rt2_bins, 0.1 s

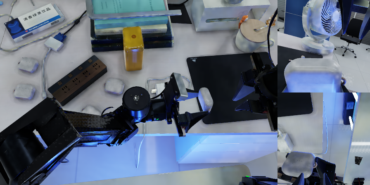R 205 -264 203, 2 32 -95, -100 9 1, 23. L 241 -209 130, 4 -100 3, -97 -3 24, 59. Camera 21 -2 688, 43 -7 -90, -11 -99 3

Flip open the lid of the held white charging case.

0 130 134 127 128 128 128 191 124 130 128 119 119 124 199
